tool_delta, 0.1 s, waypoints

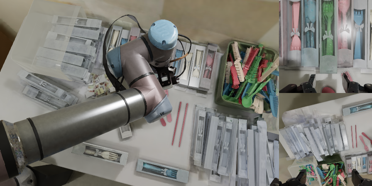R 310 456 -79, 18 90 41, -89 -3 46, 87. L 60 781 289, -1 100 0, 97 1 -23, 55. Camera 856, 0 96 27, 100 0 0

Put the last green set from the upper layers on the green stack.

R500500500 L500500533500500500501
